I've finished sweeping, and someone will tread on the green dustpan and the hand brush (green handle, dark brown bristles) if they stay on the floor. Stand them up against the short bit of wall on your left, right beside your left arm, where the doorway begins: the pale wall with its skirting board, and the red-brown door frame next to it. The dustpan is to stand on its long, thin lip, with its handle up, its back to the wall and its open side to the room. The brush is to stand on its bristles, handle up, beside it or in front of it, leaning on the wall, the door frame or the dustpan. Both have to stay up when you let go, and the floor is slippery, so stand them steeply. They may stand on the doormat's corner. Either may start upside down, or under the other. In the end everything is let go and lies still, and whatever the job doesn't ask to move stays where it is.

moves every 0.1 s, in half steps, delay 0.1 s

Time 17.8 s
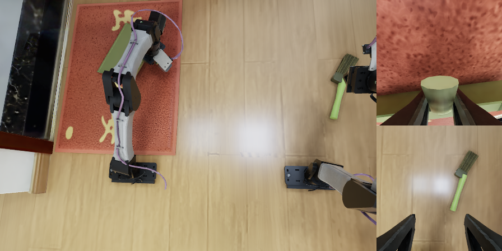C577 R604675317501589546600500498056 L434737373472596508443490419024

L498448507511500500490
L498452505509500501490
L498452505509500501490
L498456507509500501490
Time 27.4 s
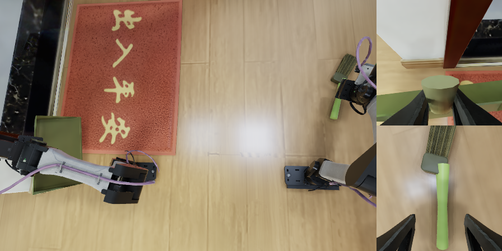C577 R625727324513591539594500467056 L342682263427568504506501600024

L446502482503528518490
L443506466501528519490
L450502476498526518490
L457496482497528520490
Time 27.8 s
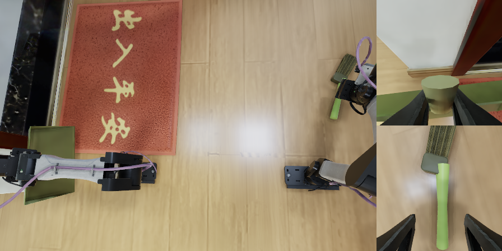C577 R625727324513591539594500467056 L335685254424565506509501600024

L466492483498528522490
L470492477498524522490
L471492479496522518490
L475492490496524518490
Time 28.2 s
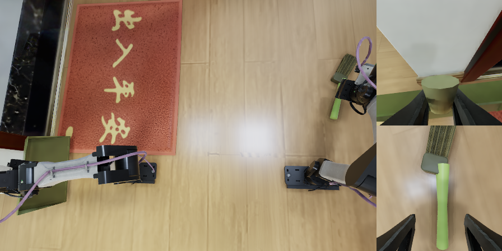C577 R625727324513591539594500467056 L331686247420560508514504599024

L478490498497522516490
L482490504499520513490
L486490507500518511490
L488490507500516511490
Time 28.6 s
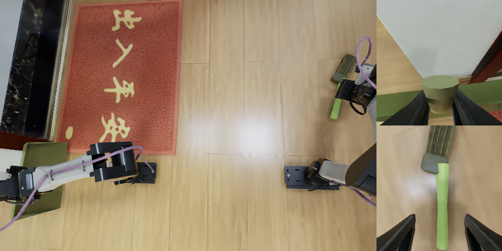C577 R625727324513591539594500467056 L329686243418556510517507598024

L490494502500516511490
L492496501500514511490
L492496501499514509490
L490494508499514509490
